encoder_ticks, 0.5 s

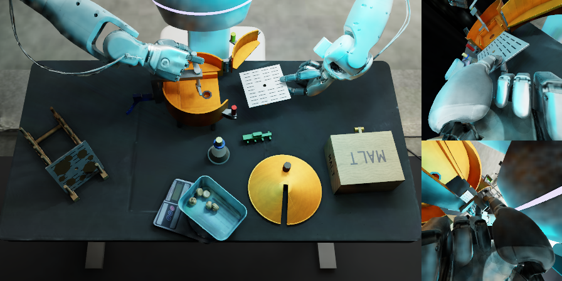R joints 103 -60 -31 121 -73 5 15, 251 -23 210, -51 49 -70, -74 -67 6, 13, tips -43 -85 196, -41 -106 196, -24 -78 97, -3 -79 92, 16 -86 82. L joints 78 -80 -21 100 5 19 -37, 269 231 94, -20 -97 -14, -11 17 -98, 2, tips -38 92 188, -39 101 188, -24 80 99, -4 81 93, 15 86 83. Camera 988 7 1223, -43 1 -91, 2 100 0
3225,1363,1694,3426,1221,2108,2214,13,-43,-85,196,-41,-106,196,-24,-78,97,-3,-79,92,16,-86,82,2933,1142,1804,3191,2105,2262,1628,2,-38,92,188,-39,101,188,-24,80,99,-4,81,93,15,86,83

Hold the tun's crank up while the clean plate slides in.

3240,1354,1703,3439,1236,2123,2207,7,-43,-85,196,-41,-106,196,-24,-78,97,-3,-79,92,16,-86,82,2933,1142,1804,3191,2105,2262,1628,0,-38,92,188,-39,102,188,-24,80,99,-4,81,93,15,86,83
